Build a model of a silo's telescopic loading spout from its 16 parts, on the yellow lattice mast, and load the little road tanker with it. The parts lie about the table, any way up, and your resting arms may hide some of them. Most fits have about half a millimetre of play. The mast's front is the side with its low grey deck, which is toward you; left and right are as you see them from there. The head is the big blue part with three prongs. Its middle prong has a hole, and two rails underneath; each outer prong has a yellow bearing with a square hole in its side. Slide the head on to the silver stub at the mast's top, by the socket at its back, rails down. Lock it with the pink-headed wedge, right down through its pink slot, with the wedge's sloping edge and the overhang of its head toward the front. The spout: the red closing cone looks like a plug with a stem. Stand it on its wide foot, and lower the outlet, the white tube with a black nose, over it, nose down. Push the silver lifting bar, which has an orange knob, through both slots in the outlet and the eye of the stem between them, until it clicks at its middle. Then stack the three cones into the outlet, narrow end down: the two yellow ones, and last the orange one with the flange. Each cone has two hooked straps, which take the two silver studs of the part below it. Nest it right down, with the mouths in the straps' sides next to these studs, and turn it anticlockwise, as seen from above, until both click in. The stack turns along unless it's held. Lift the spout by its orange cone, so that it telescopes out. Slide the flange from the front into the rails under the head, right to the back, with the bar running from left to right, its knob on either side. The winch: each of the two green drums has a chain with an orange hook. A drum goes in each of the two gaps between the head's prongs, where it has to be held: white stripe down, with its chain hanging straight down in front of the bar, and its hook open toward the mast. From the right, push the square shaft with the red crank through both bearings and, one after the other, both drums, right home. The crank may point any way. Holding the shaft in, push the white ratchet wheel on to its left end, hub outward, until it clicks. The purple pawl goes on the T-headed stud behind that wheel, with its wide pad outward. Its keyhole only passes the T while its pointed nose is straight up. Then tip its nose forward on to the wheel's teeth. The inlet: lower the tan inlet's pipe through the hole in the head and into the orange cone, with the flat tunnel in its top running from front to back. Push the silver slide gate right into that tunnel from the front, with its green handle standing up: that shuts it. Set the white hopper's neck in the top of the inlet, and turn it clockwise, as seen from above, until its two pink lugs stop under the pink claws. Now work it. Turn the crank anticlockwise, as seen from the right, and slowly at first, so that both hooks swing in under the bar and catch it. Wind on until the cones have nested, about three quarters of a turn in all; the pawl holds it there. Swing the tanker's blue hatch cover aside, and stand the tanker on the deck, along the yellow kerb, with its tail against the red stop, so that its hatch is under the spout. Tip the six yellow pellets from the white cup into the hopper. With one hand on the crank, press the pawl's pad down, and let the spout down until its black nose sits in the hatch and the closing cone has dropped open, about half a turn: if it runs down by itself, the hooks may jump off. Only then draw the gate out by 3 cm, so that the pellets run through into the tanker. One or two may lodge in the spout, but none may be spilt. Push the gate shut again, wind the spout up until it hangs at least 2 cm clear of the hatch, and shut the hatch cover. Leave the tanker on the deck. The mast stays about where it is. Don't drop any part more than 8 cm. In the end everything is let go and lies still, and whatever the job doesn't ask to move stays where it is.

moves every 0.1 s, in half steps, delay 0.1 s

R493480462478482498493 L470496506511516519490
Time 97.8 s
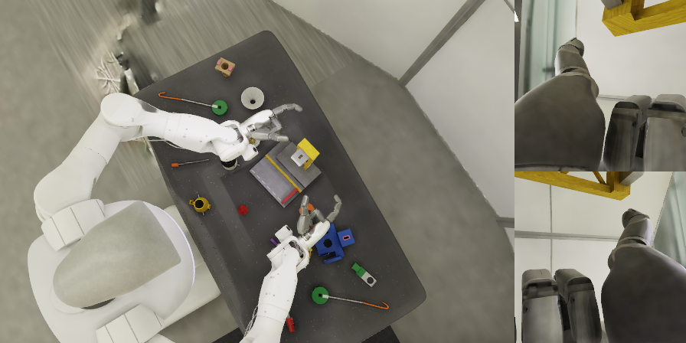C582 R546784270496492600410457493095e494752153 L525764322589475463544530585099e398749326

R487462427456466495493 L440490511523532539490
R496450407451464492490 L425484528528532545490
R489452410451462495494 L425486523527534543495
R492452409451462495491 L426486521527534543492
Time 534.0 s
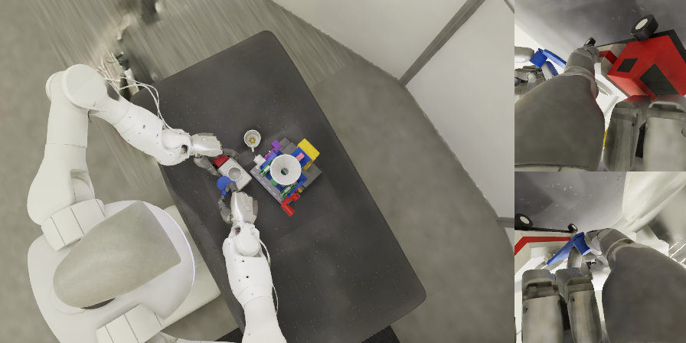C582 R471804275449577539440500420012e503726171 L471812301540581457573500568066e382719334

R509500494
R508500495
R508502495
R508502495
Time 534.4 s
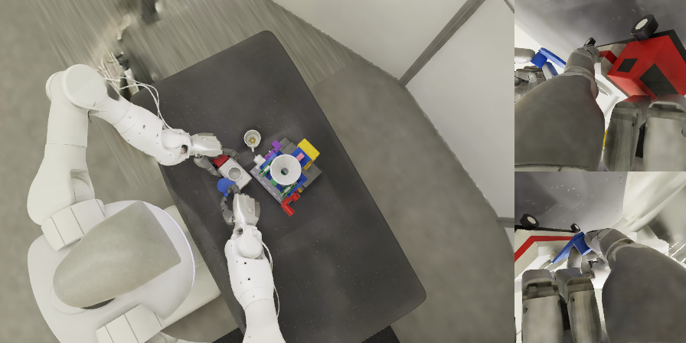C582 R472804274449577539440500420012e503726170 L471812301540581457573500568066e382719334

R507500497
R507500497
R508500495
R509500497
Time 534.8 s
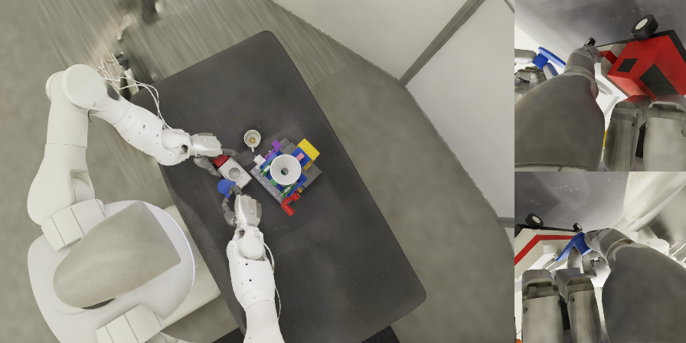C582 R474804273449577539440500420012e503725169 L471812301540581457573500568066e382719334

R506500499
R506500499
R507500497
R508500498
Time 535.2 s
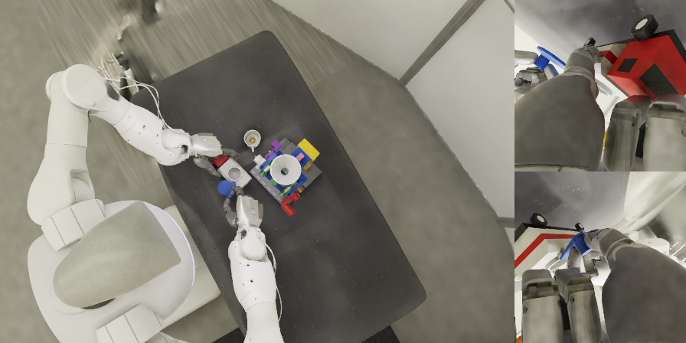C582 R475804272449577539440500420012e503725168 L471812301540581457573500568066e382719334

R506502499
hold
hold
hold
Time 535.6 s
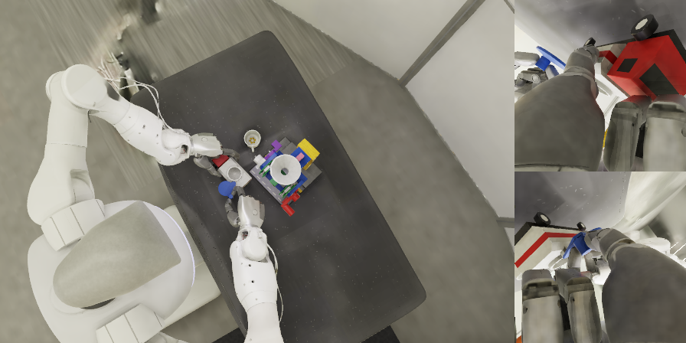C582 R476804272449577539440500420011e503725168 L471812301540581457573500568066e382719334

hold
R500500500500500500520
R500500500500500500520
R500500500500500500511
hold
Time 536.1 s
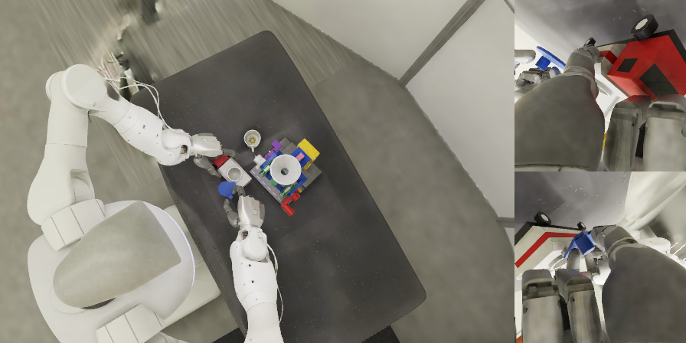C582 R476804272449577539440500420026e503725167 L471812300540581457573500568066e382719334

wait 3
R515478488
R530454476
R546450473504508517500
R553454473508516532500
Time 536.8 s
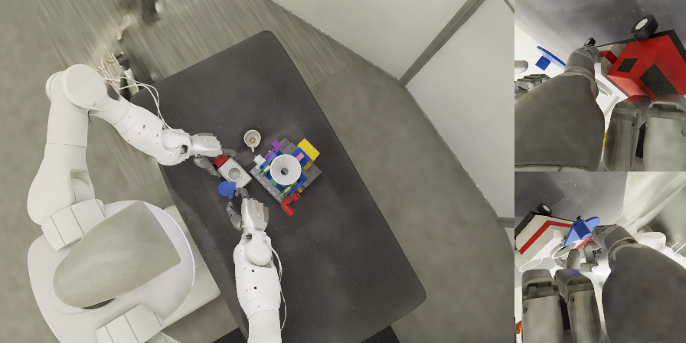C582 R480798269448575540439499421026e502723162 L471812301540581457573500568066e383719334

R559460471514522545500 L521488485497498505490
R562462474516526553500 L542474472495496508490
R563466472516526556500 L553470473493498507490
R563464472516526556500 L555472481490498508490
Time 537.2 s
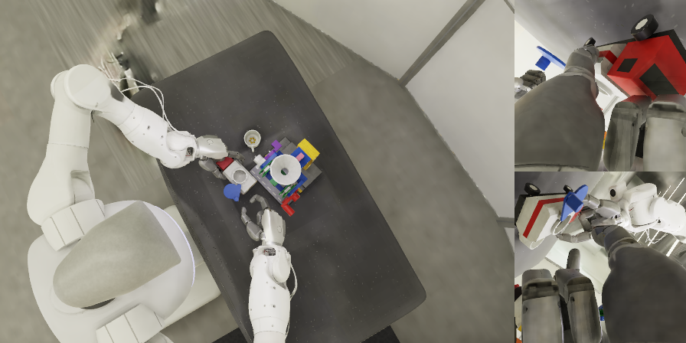C582 R493789264434550556429483431026e500726150 L476809297537581455572505570066e387718334

R565464470515526557500 L557492496494500501490
R563464472516526556500 L559510508498502496490
R563464472516528556506 L558522502502502494490
R562464471516528556506 L560526496504502493490
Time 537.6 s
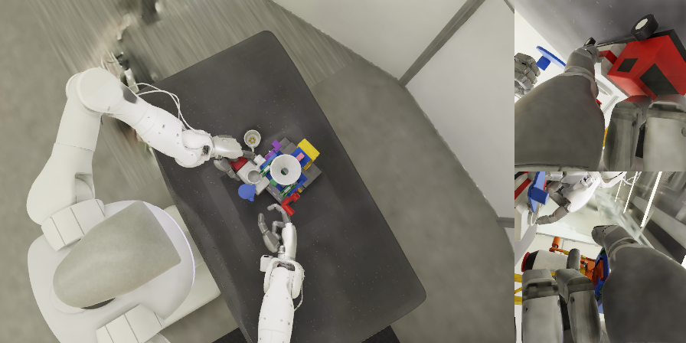C582 R506781258433513573429460442027e497731143 L489808297537580453571508570066e395719332

R562464471516526556506 L559528490506502494490
R562464474518526557500e484520470 L558526488506502494490
R562464474516526556500e482516472 L557524485506502494490
R562466471516526556500 L558524480508502495490
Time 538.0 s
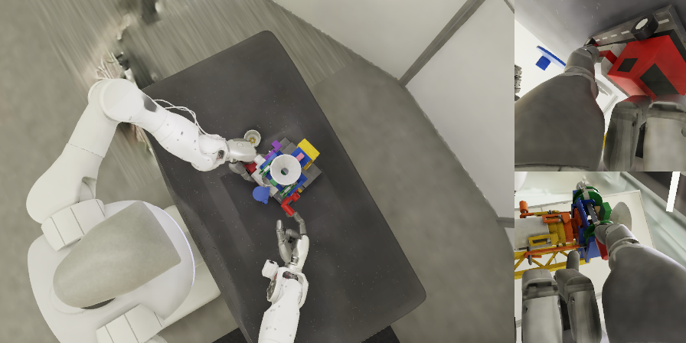C582 R520773252452477585440438449033e494734137 L501814296540580456572502569066e407724329

R534478484509516530500 L535514487
R508496495501504506500 L509504494
hold
hold
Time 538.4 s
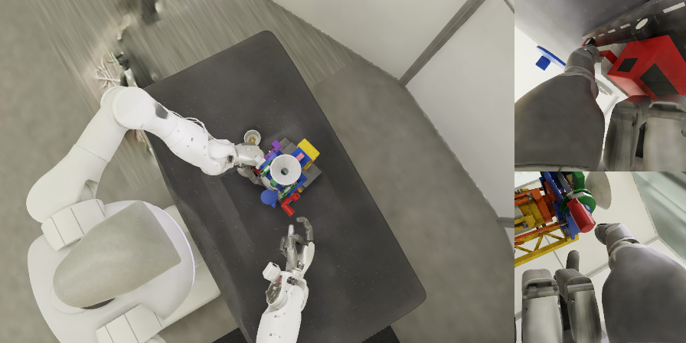C582 R526769249465465587448430451033e493734134 L507816294541581458573499569066e413727325

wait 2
L503500499
L506500499
L508502498
L508502498497500501490
L507502497
L507502497
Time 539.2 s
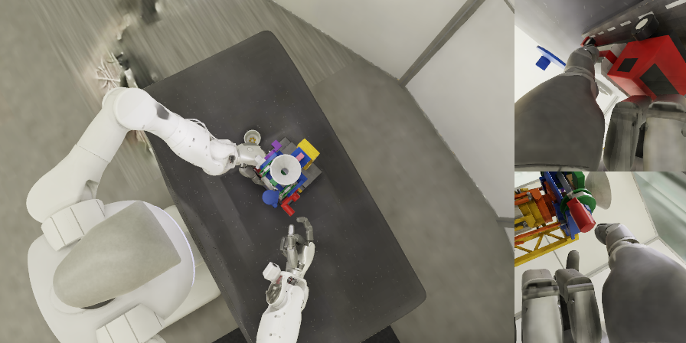C582 R526769249465465587448430451033e493734134 L509816294541580457573499569066e414728325

L507502497
L507502497
L505502496
L505500496
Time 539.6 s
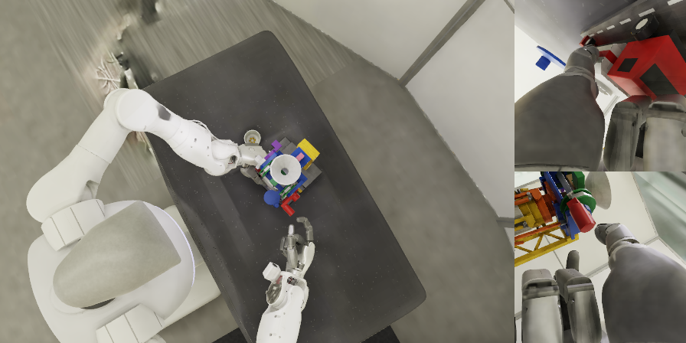C582 R526769249465465587448430451033e493734134 L510817293541580457573500569066e414729324

L500500500
hold
hold
hold
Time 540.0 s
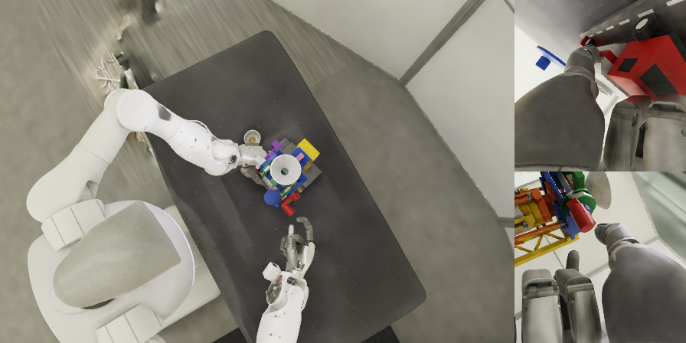C582 R526769249465465587448430451033e493734134 L510817293541580457573500569066e414729324

hold
L503500499
L503502502
L500500500
L500500500
hold
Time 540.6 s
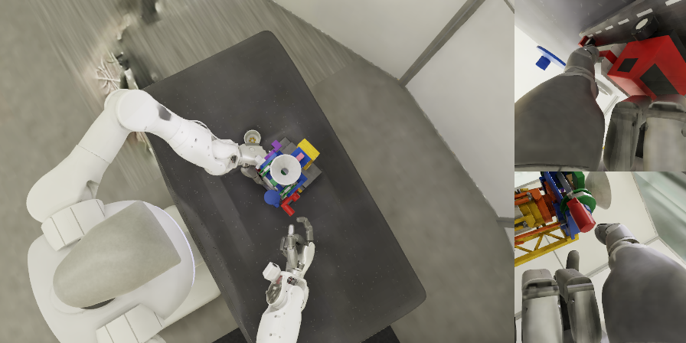C582 R526769249465465587448430451033e493734134 L510817294541580457573500569066e414729324

hold
L501500498
L502502497
L500500500
L500500500
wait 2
L500502500
L500504500
L501506498
L500500500
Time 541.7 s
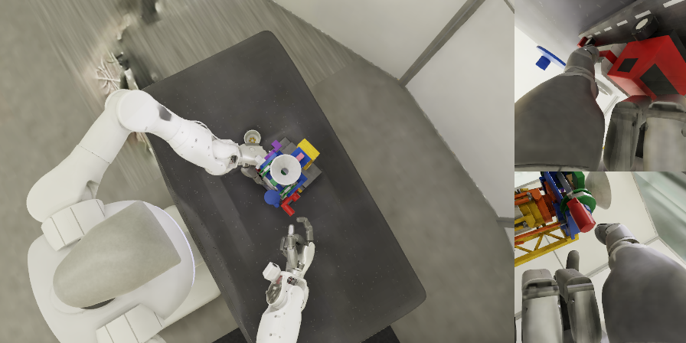C582 R526769249465465587448430451033e493734134 L510818294541580457573500569066e415730324

L500500500
hold
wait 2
L500500500500500500515
L500500500500500500515
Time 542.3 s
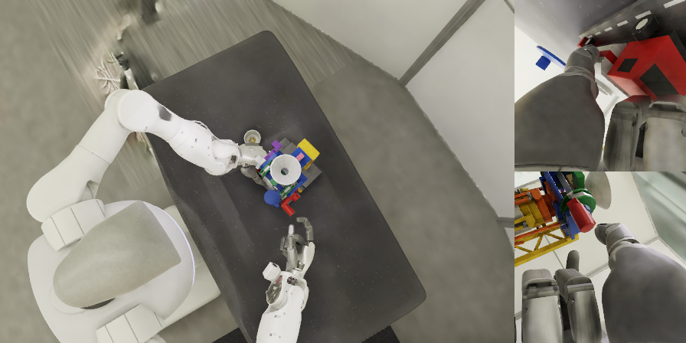C582 R526769249465465587448430451034e493734134 L510818294541580457573500569066e415730324

L500500500500500500515
hold
hold
hold
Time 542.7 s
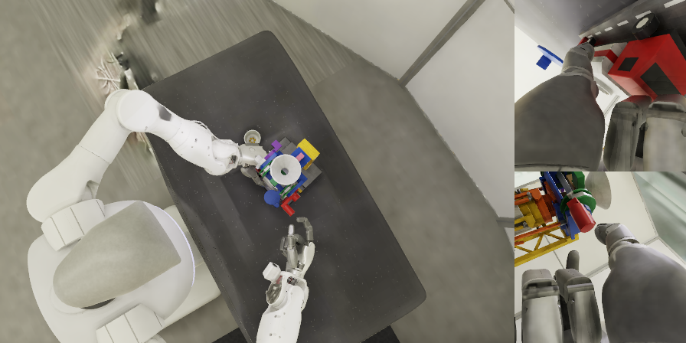C582 R526769249465465587448430451034e493734134 L510818294541580457573500568075e414729325

hold
L491488511
L480476520
L473462530
L471452534
L474442536512516503500
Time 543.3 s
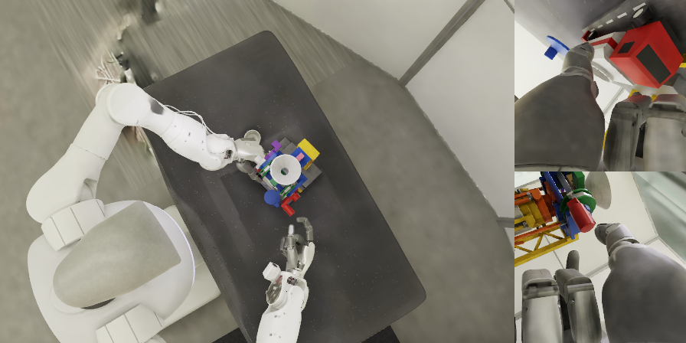C582 R526769249465465587448430451034e493734134 L506812298541580457573500568075e409724327

L478436538526532507500
L478444541540536504500
L476458541549536501500
L475472539555534500500
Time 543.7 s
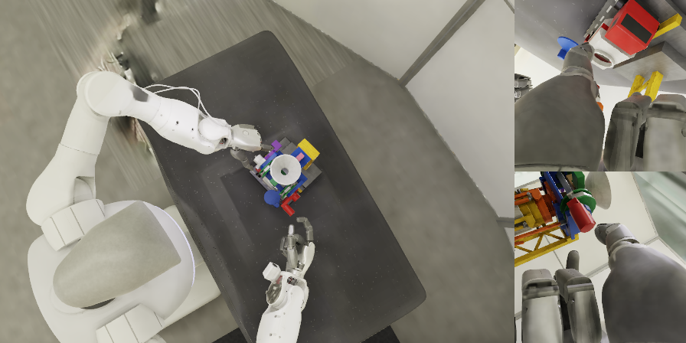C582 R526769249465465587448430451034e493734134 L501800306530590469586489549075e403712329

L476480537557530496500
L477492532559528498500
L478498531558526499500
L480506527558526502505
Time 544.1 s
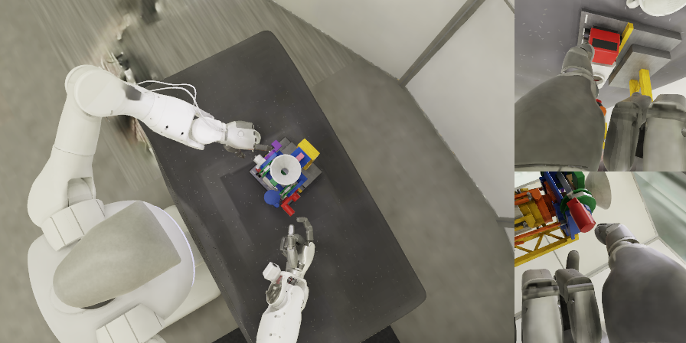C582 R526769249465465587448430451034e493734134 L495797313527596503594473520075e403701326

L481514526560524503505
L483522520559526505500
L485526519558528506500
L489534517558528509500
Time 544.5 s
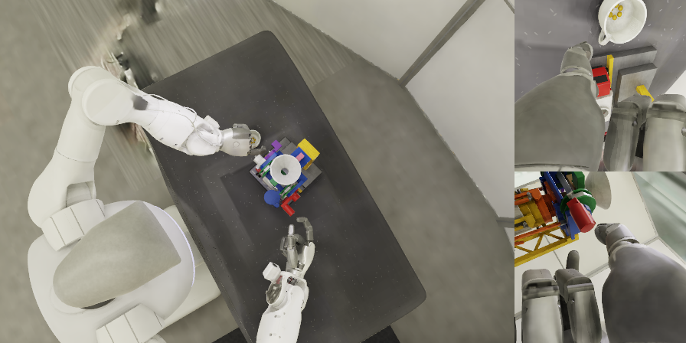C582 R526769249465465587448430451034e493734134 L491801318529587539596473488079e410696320

L491542511556530513500e545520479
L495550504552532515500e542534487
L500556504552534515500
L500534500530520510500
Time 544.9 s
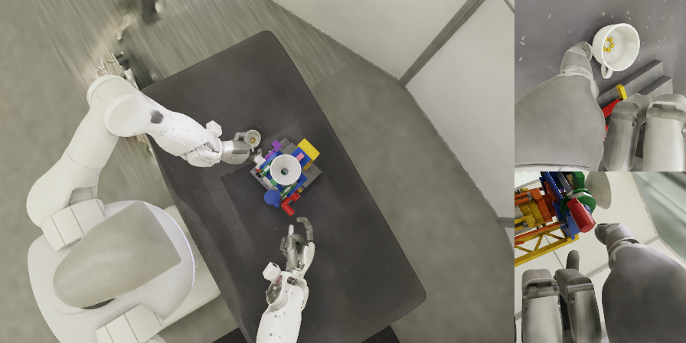C582 R526769249465465587448430451034e493734134 L490810320534568564591493459079e419699316

L499510497508504503500e503510502
Le491506511
hold
hold
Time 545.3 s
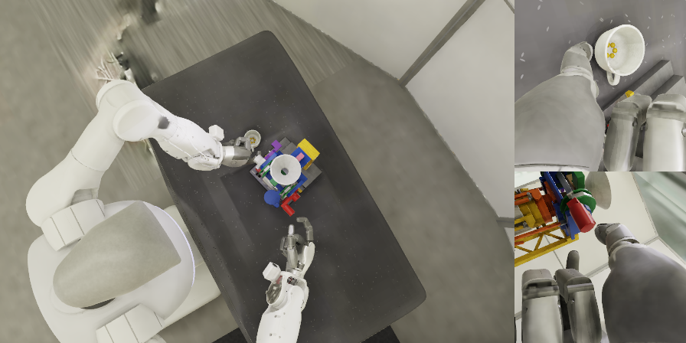C582 R526769249465465587448430451034e493734134 L490813320536564568589499454079e423702314

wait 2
L505508508
L507514514
L506514513e482524524
L505512510e476526530
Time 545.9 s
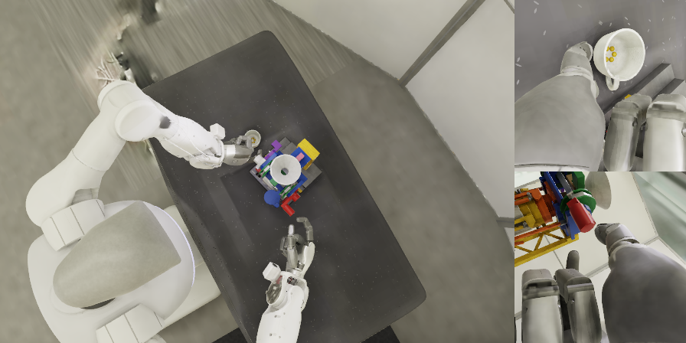C582 R526769249465465587448430451034e493734134 L491815322536563568589499454079e423703315

L505512515499498502500
L505508508
L504506505
L505508508e485518516
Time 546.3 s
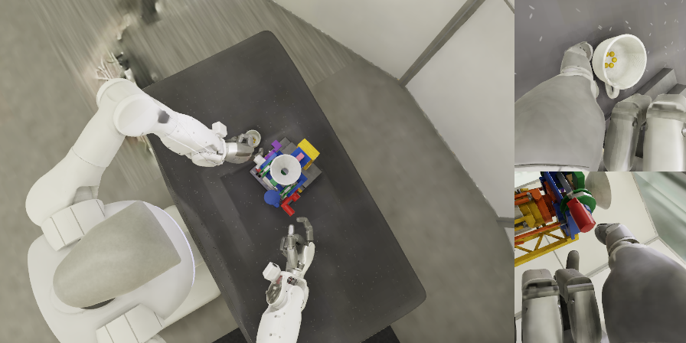C582 R526769249465465587448430451034e493734134 L492817324535564568589500454079e420707318

L505508508e484520518
L501508510
L503506507
L504506505
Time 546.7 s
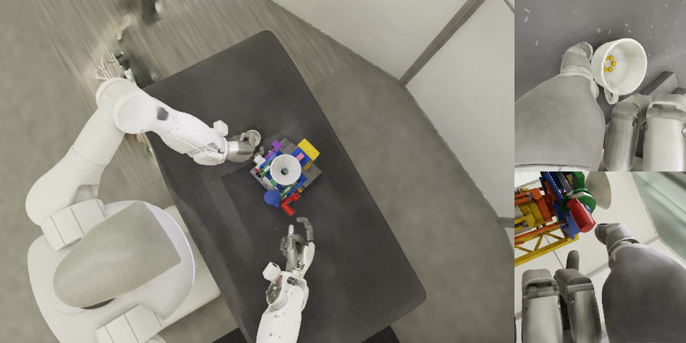C582 R526769249465465587448430451034e493734134 L493818326535564568589500454079e419710320

L504506505
L502506504
L502506504e493510507
L502506504e493510507
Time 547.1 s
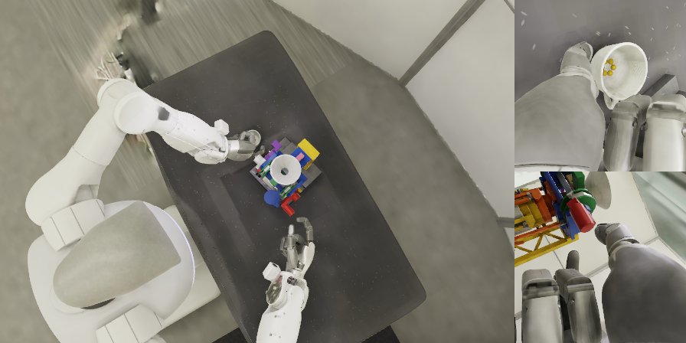C582 R526769249465465587448430451034e493734134 L493819327536564568589500454079e419711320

L501504506
L503502502
L503504502
L502506504499500502500
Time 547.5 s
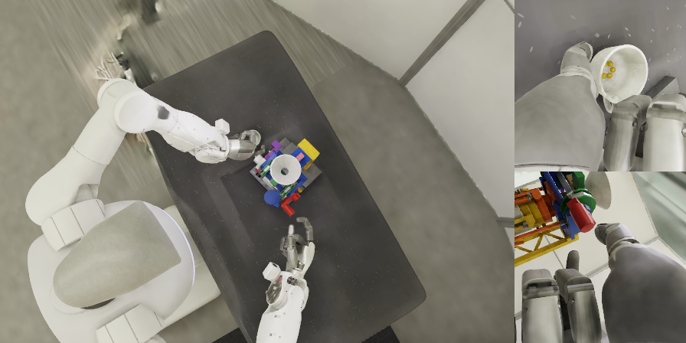C582 R526769249465465587448430451034e493734134 L494820328535564568589500454079e418713321

L502506504
L504504505
L502504504
L502502501500500500460
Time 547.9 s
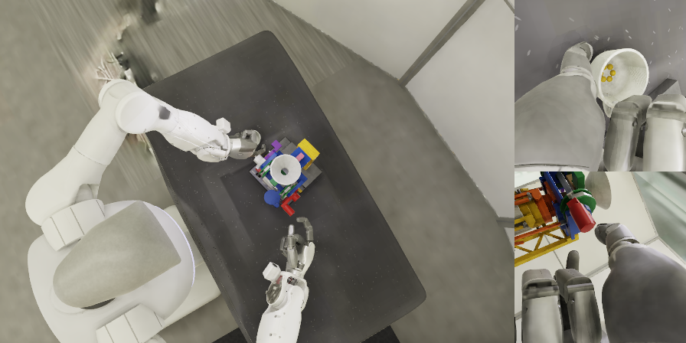C582 R526769249465465587448430451034e493734134 L494821329535564568589500454079e419713321

L501500498500500500460
L500500500500500500460
L500500500500500500460
L500500500500500500460
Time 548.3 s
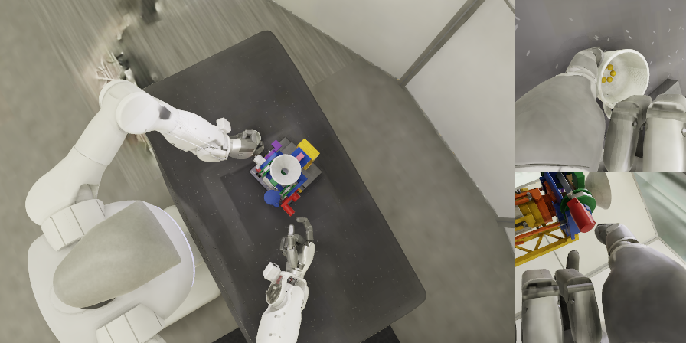C582 R526769249465465587448430451034e493734134 L494821329535564568589500454053e419713321

L500500500500500500460
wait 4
L502480501
L502460501
L510438511503496502490
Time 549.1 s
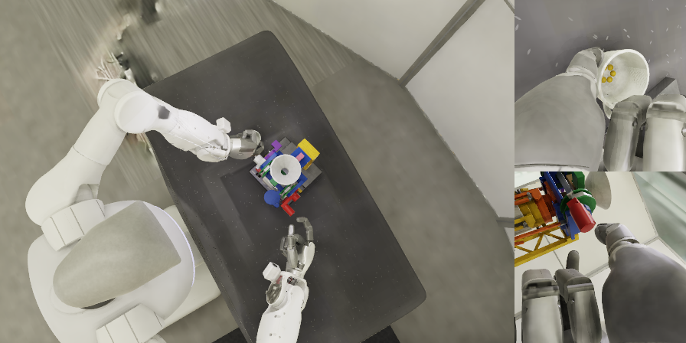C582 R526769249465465587448430451034e493734134 L494819328535565568589500454053e418711321

L515426517504494505490
L522414521506494506490
L523410524506494506490
L525408521507494504490
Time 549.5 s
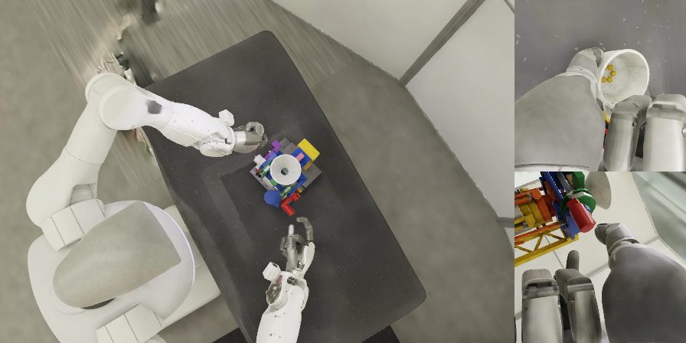C582 R526769249465465587448430451034e493734134 L497803332529564571590506458053e415701320

L524408518507492504490
L525408516506492506490
L525408514506494506490
L524406511507494504490
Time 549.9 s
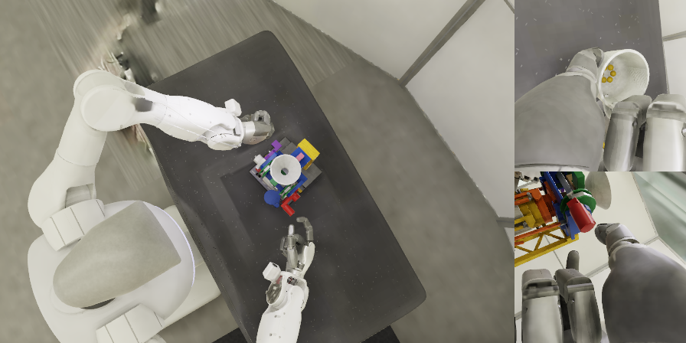C582 R526769249465465587448430451034e493734134 L502784336522562575592512463053e412690316

L523406508507494504490
L522406502505496503490
L523406498503496502490
L522406493503494502490
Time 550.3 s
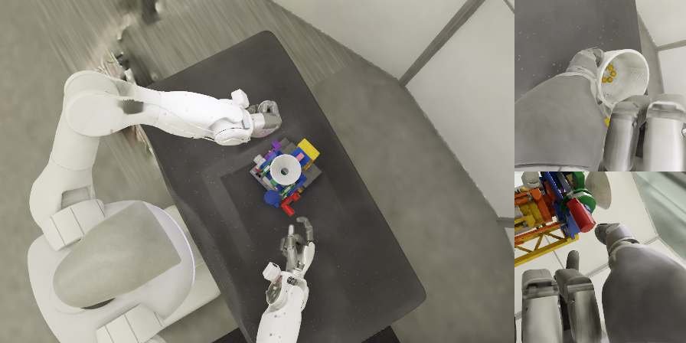C582 R526769249465465587448430451034e493734134 L507765337517560578593516467053e411682311

L521408490503496502490
L520410480503498499490
L519410474501496498490
L517414463
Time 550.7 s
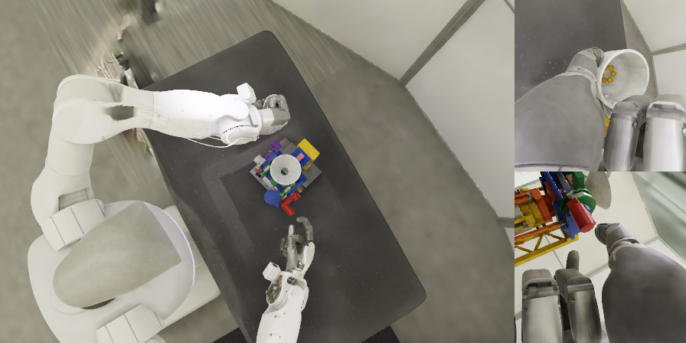C582 R526769249465465587448430451034e493734134 L511746334514559580594517470053e410676306

L515418455499500497490
L514426445497502493490
L512432437497502493490
L507458449498500496490
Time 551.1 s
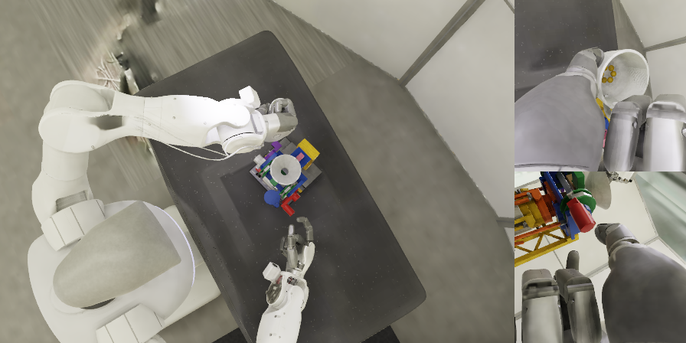C582 R526769249465465587448430451034e493734134 L514729323516559579594514470053e408671300

L505480467498500496490
L502488475498502496490
L502486475
L502486475498502496490
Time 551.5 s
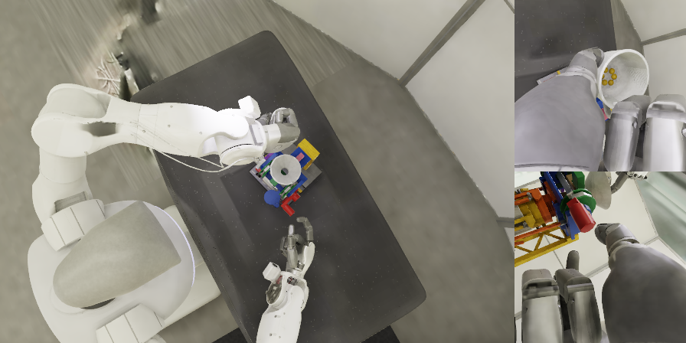C582 R526769249465465587448430451034e493734134 L515725316518560578594512469053e408669298

L503488473e496504509
L503490481e499508513
L501496479497500498490
L502496475498502496490
